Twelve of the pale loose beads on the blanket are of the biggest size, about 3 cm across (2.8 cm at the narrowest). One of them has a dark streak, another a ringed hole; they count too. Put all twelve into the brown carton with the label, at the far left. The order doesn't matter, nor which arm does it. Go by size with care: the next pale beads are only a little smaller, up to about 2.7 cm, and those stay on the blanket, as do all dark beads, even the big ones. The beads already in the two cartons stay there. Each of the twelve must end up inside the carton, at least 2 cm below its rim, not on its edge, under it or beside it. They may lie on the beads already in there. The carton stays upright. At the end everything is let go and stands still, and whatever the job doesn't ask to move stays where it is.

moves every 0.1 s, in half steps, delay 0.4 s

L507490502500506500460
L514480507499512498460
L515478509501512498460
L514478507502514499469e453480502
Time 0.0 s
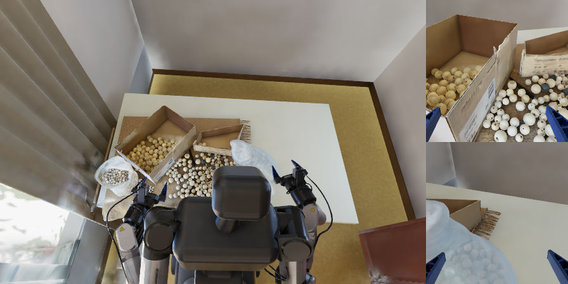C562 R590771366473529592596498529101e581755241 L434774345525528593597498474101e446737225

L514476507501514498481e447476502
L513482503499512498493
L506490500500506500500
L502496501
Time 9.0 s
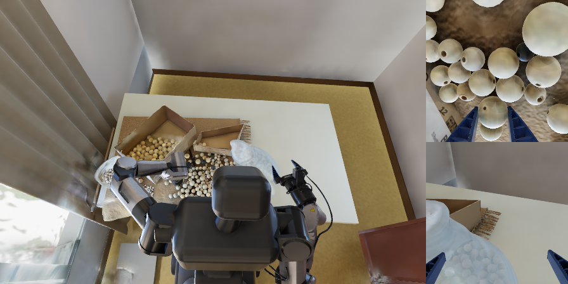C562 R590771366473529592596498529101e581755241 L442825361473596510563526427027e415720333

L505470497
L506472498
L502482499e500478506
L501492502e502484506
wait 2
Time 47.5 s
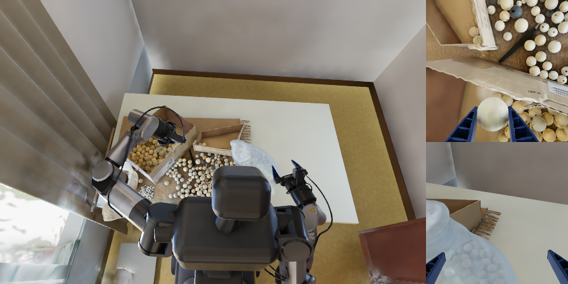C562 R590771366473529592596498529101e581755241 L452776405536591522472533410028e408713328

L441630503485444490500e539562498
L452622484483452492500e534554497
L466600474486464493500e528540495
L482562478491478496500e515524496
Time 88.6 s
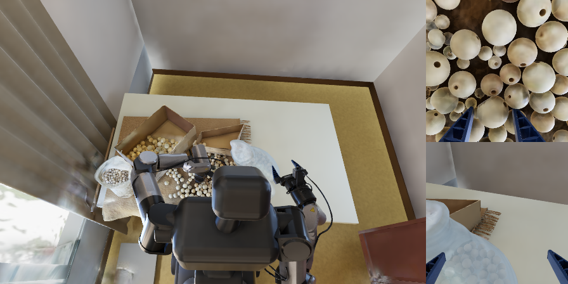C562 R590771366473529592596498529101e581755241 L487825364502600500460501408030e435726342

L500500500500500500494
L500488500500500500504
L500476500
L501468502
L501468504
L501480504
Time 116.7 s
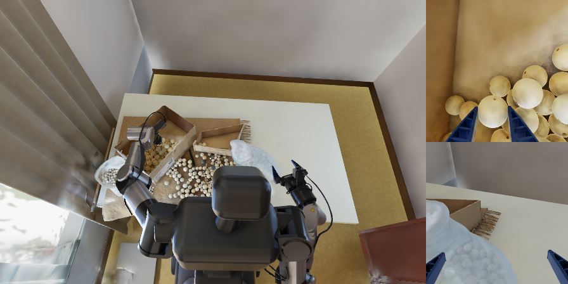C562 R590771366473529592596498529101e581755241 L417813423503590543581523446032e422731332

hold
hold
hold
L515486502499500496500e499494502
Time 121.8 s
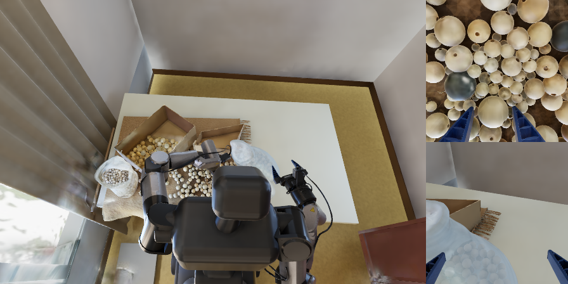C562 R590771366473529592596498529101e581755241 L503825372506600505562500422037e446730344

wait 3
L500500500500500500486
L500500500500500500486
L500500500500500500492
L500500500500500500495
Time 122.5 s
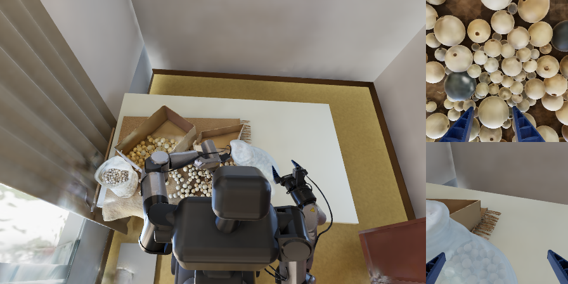C562 R590771366473529592596498529101e581755241 L503825372505600504562500422037e446730344

L500500500500500500495
L500500500500500500495
L500488500500500500505
L500476500
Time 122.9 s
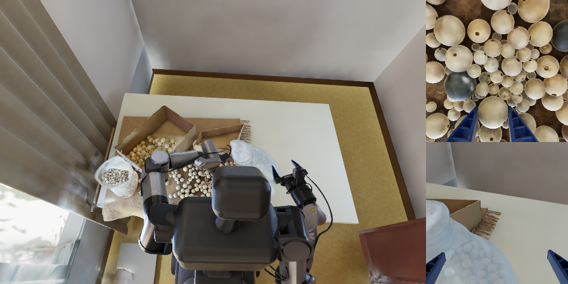C562 R590771366473529592596498529101e581755241 L503825372505600504562500422027e446730344

L501466502
L501466502
L501480502
L501492502e503488505
Le503490505
L499496502
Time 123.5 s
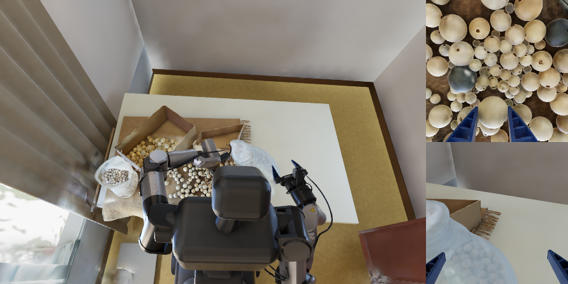C562 R590771366473529592596498529101e581755241 L503820371505600504562500422027e445728345

hold
hold
L490490509498496499500e494496500
L460470527493486496500e466488497
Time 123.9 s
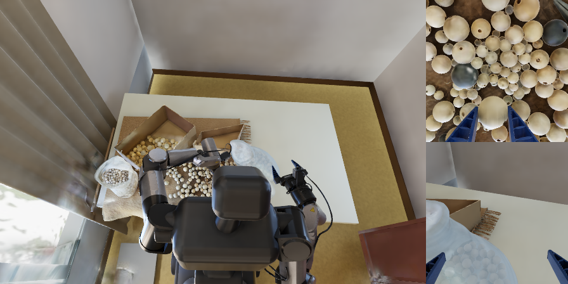C562 R590771366473529592596498529101e581755241 L503820371505600504562500422027e444726345

L416440551489476490500e430478487
L383410568489468482500e401466477
L364380573491466473500e387454464
L353356570496470470500e388446451
L357344561506474469500e396440443
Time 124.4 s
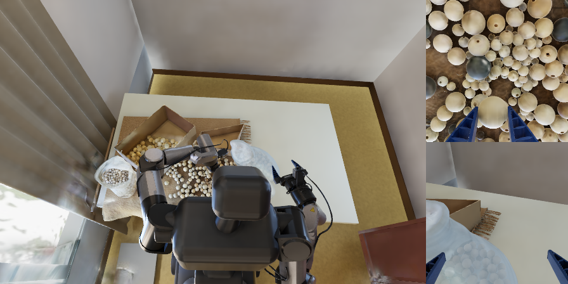C562 R590771366473529592596498529101e581755241 L495813376509600500568494427027e436723343

L375348543513482472500e414442440
L401372526513490480500e437452450
L440418514509494487500e465468468
L476466504505496495500e486488487
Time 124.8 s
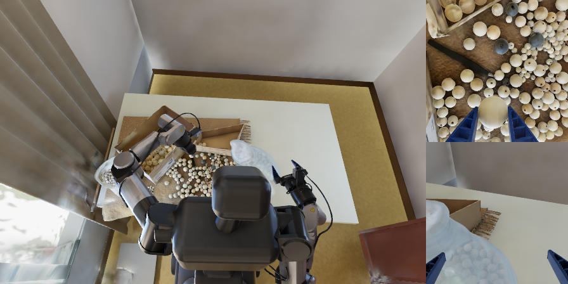C562 R590771366473529592596498529101e581755241 L467784390530595501578476442027e417713336

L494496500
hold
hold
hold
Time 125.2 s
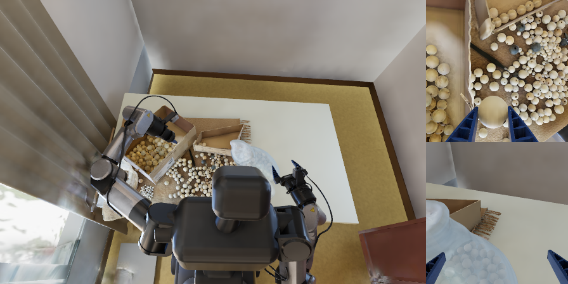C562 R590771366473529592596498529101e581755241 L453766393539591510578472444027e406706328

L492510508502498501500e502506501
L466536536510494506500e504518501
L432570565517486510500e506536500
L396600575521482517500e507550496
L366622566521480525500e508560490
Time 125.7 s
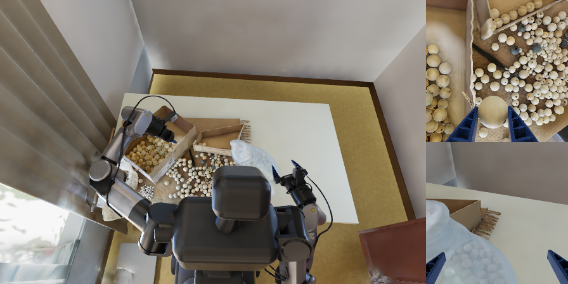C562 R590771366473529592596498529101e581755241 L452767394539592510579473445027e406708328

L345634547519482532500e509564485
L342632519515486535500e507562480
L353618491509490533500e505556478
L384594477503496528500e505544480
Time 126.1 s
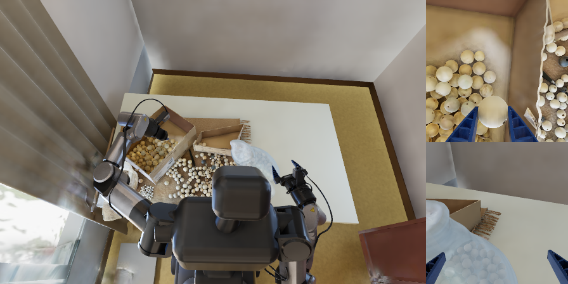C562 R590771366473529592596498529101e581755241 L432785409524593529587493451027e407716327

L431556481502498516500e503526487
L475522492e500510494
L494504500
hold
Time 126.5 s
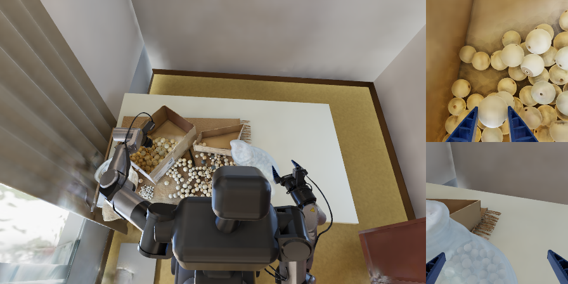C562 R590771366473529592596498529101e581755241 L401809410499593537588519457027e409726324

hold
hold
hold
hold
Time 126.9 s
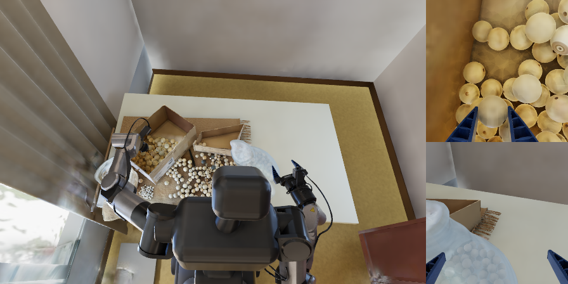C562 R590771366473529592596498529101e581755241 L398812409497593537588521457027e409728322

L500492500500498500514
L500486500500498500510
L500488500501500502505
L499496498
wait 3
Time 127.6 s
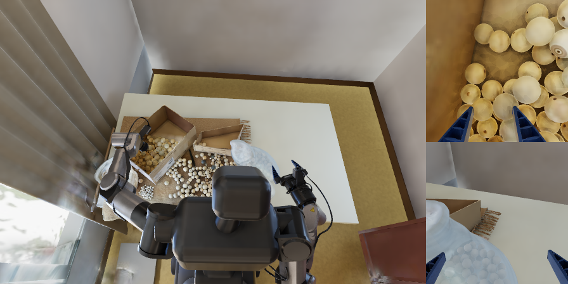C562 R590771366473529592596498529101e581755241 L398810409496592538588521458037e408728322

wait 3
L508494500498500499500e501496504
L532472504498502492500e495486505
L568442507498504486500e488470503
L594420496493504483500e482458503
L609410475487506483500e482450503
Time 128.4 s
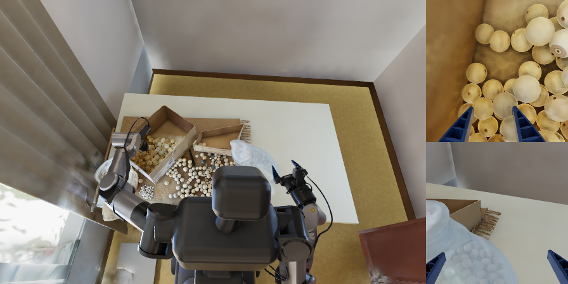C562 R590771366473529592596498529101e581755241 L399810408496593537588520458037e407726322

L613406451483510484500e479444499
L608410424478510487500e480440495
L592422401473510493500e481442492
L570434390473510499500e485448490
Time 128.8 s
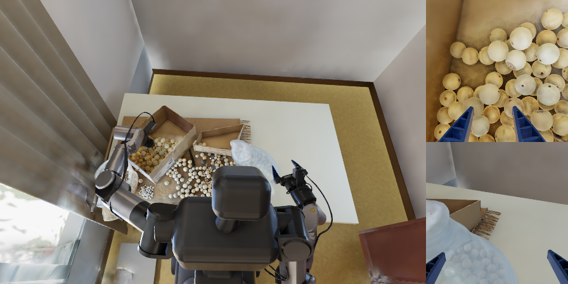C562 R590771366473529592596498529101e581755241 L417796406508595531589507455037e405719322

L549448396474510503500e487456489
L531462415478508504500e492466492
L515478448488504503500e494478493
L505490480e497490497
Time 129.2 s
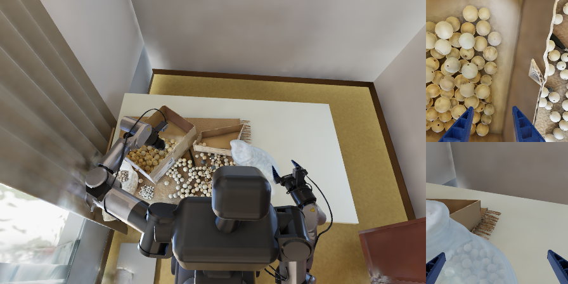C562 R590771366473529592596498529101e581755241 L436780386516598512587492451037e401709321

L501498496
hold
hold
hold
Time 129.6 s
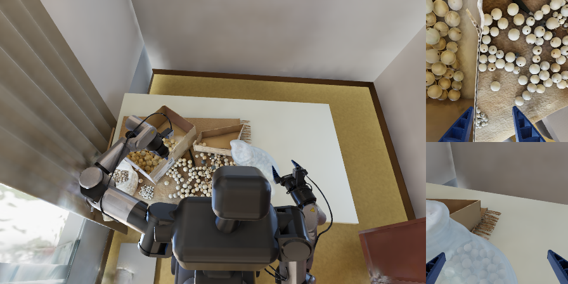C562 R590771366473529592596498529101e581755241 L440775374514599501585488449037e400703319

L507510496499502502500e503506505
L526544481494506508500e513522517
L553584459489516513500e525544531
L578610436488524516500e539562539
L600620418490532515500e551574543
L617616403493538514500e563580543
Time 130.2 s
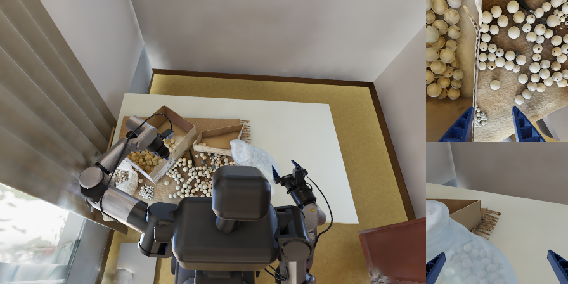C562 R590771366473529592596498529101e581755241 L442778372511599499585490448037e401706321

L631604393500542508500e575580540
L634584388504546501500e579574533
L628562388505542497500e577564525
L612540398506536492500e571552518
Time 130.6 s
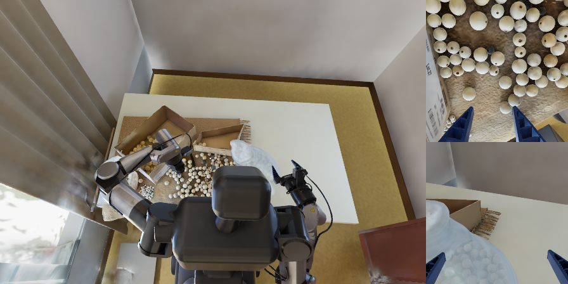C562 R590771366473529592596498529101e581755241 L461802357498600492574496433037e411719328

L586522417506530490500e556538510
L552510447502518493500e535522505
L522504480501506498500e515508502
L504500499
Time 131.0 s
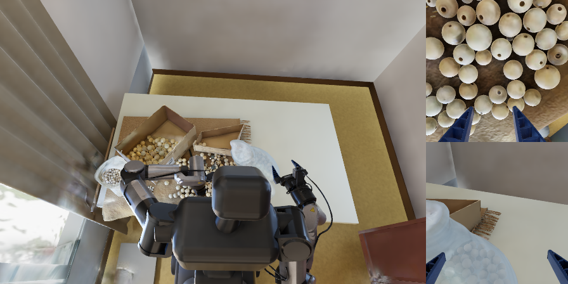C562 R590771366473529592596498529101e581755241 L486816335498600497552499414037e425732334

hold
hold
hold
L501508502
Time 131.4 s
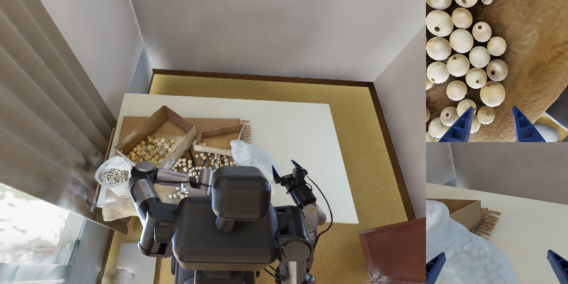C562 R590771366473529592596498529101e581755241 L493818328501600499545499411037e430736335

L501514502
L502516499e508480516
L501514498e510472522
L497510505
L499512502
L500510500e510480516
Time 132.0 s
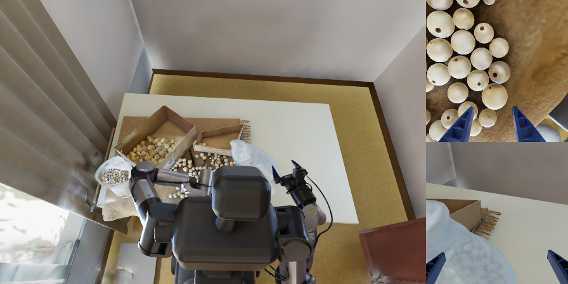C562 R590771366473529592596498529101e581755241 L493820328501600499546498411037e431736335

L501510498e512474522
L499508504
L501508502
L502508499
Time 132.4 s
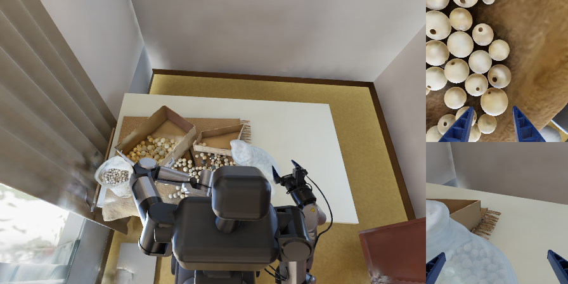C562 R590771366473529592596498529101e581755241 L493822328501600499546498411037e432732338

L502508499e509484512
L502510499e512480515
L499508504
L500508500
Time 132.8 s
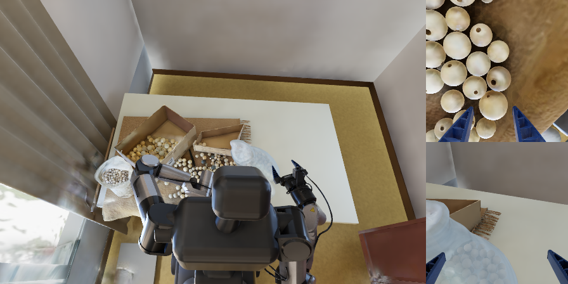C562 R590771366473529592596498529101e581755241 L493823329500600499545499411037e434730340

L502508499
L502508499
L500508500e506492507
L502504499e506492507
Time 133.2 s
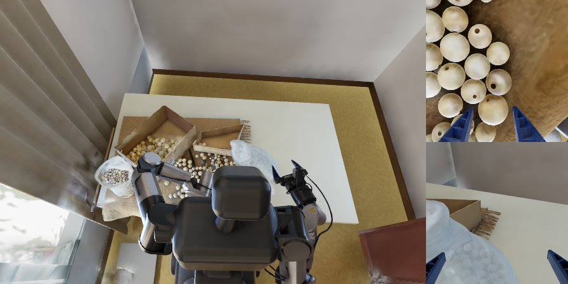C562 R590771366473529592596498529101e581755241 L493825328500600499545499411037e436728342

L501500502
hold
hold
L500500500500500500485
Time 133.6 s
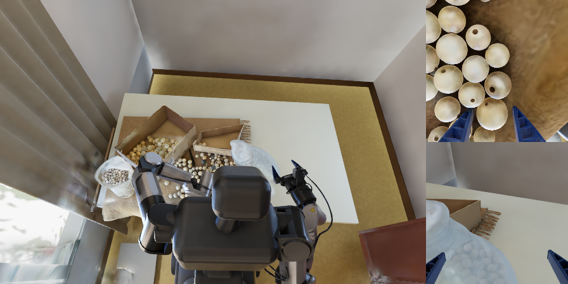C562 R590771366473529592596498529101e581755241 L493826328500600499545499411037e436728342

L500500500500500500485
L500500500500500500492
L500500500500500500495
L500500500500500500495
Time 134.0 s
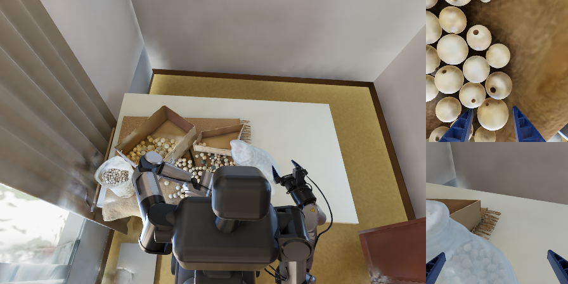C562 R590771366473529592596498529101e581755241 L493826328501600499545499411031e436727342

L500500500500500500495
L500488500500500500505
L500476500
L503470503
L501472504
L501482502
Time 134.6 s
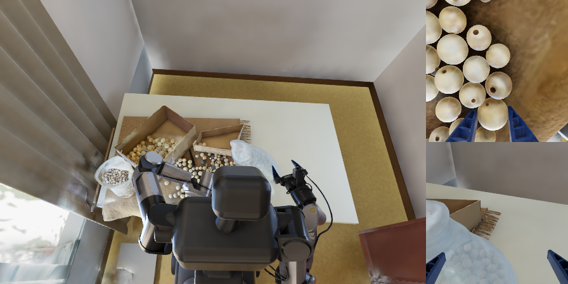C562 R590771366473529592596498529101e581755241 L493825328500600499545499411028e436727343

L501494502e502488506
hold
hold
hold
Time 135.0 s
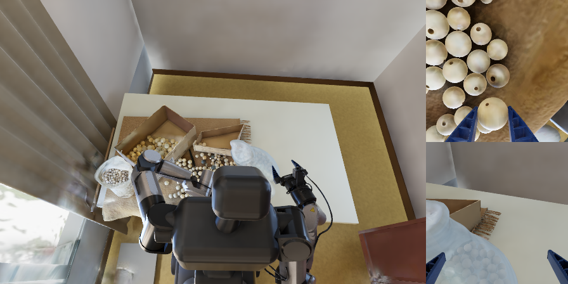C562 R590771366473529592596498529101e581755241 L493821328500600499545499411028e436724343

hold
L497498511500498500500e494496500
L485488543498488501500e476490494
L468472591500476500500e453480488
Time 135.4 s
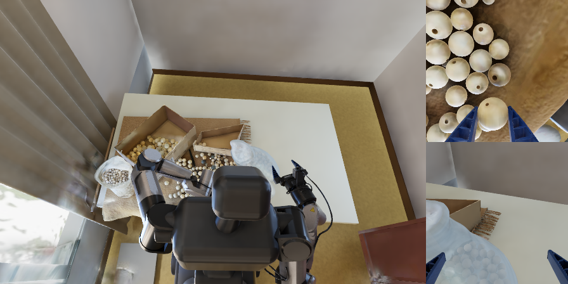C562 R590771366473529592596498529101e581755241 L493820329500600499545499411028e435723344

L448454625502464499500e437470479
L427434646501458496500e426460472
L408412654501456489500e418452464
L396392654504454482500e420448455
L392376640508458477500e425446450
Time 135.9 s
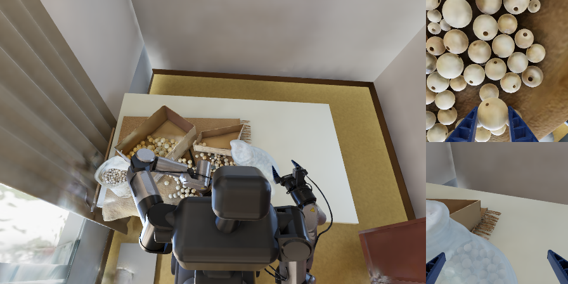C562 R590771366473529592596498529101e581755241 L487815344500600498557498418028e427719341

L394366623514464476500e434446447
L404370598517470477500e448452452
L425392569514480482500e463462460
L452432537510488489500e479476476
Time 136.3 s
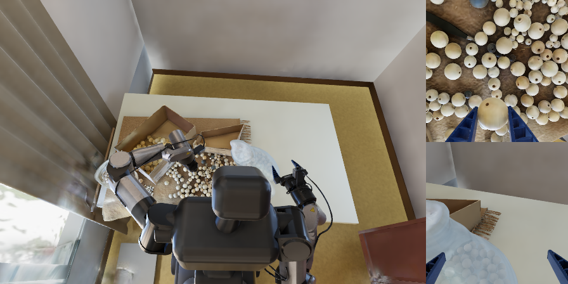C562 R590771366473529592596498529101e581755241 L467794374513599501578491438028e413709333

L481472515505494495500e491490490
L494496502
hold
hold
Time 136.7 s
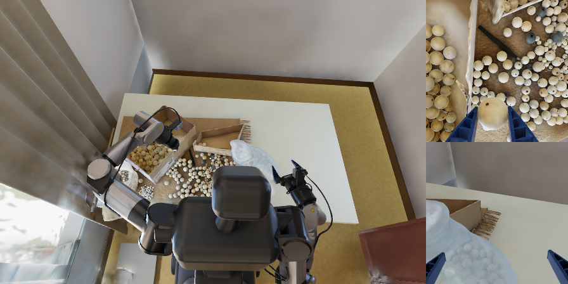C562 R590771366473529592596498529101e581755241 L452772389525596514585485450028e404702326

hold
hold
L499502511e503504503
L495508535506502500500e509518510
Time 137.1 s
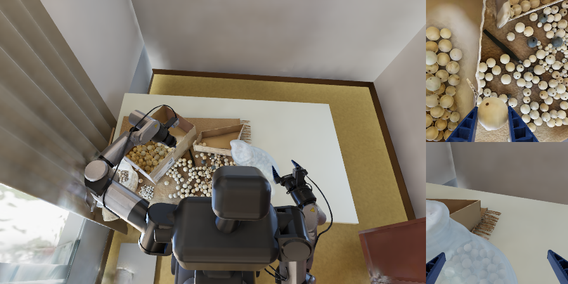C562 R590771366473529592596498529101e581755241 L451771390526596514585485450028e404702325

L485520562515502500500e514536515
L475536577516500500500e519552518
L464554582516498500500e525564518
L453574574515494500500e531572515
L441596553507492502500e534578510
L438612525501492504500e536578505
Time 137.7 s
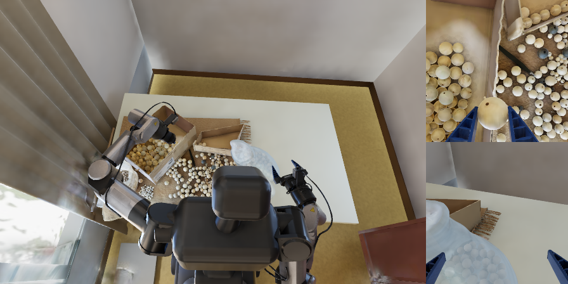C562 R590771366473529592596498529101e581755241 L448775401525594522585490448028e407708327

L442620499497490503500e534572497
L450616476490492503500e531560494
L463596468490494503500e526546495
L481560476494496500500e515528496
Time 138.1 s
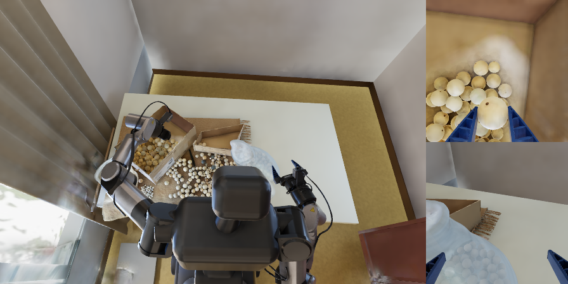C562 R590771366473529592596498529101e581755241 L436794413522593530586496450028e413722330

L493524489e506510498
hold
hold
hold
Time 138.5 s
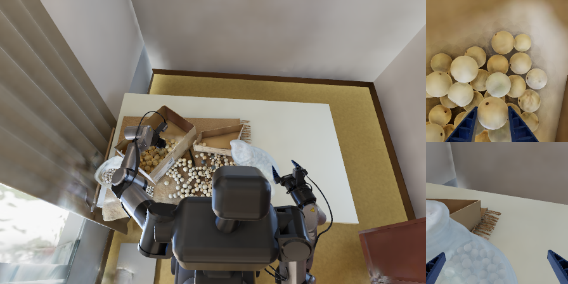C562 R590771366473529592596498529101e581755241 L428813408519595526588495453028e418732329

hold
L502492501500500500514
L502486499500500500509
L500488500
hold
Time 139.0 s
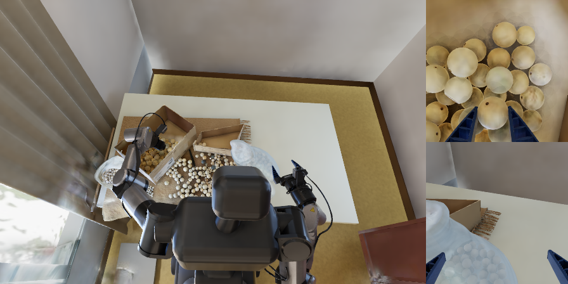C562 R590771366473529592596498529101e581755241 L427813408519595526589495454028e418732329

hold
hold
L485454500499492496500e482480496
L458352497497476488500e447436487
